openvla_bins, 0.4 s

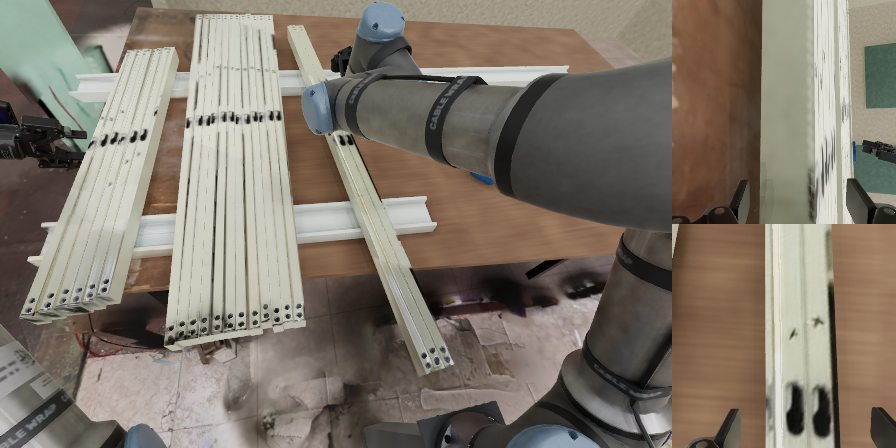R 24 -245 805, -17 30 94, 96 -18 23, 87. L -604 -189 745, 84 -7 54, 43 -52 -74, 71. Camera 657, 10 -53 -84

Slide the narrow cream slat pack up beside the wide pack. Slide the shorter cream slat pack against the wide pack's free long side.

126 132 141 128 128 128 254 137 127 133 128 128 128 207
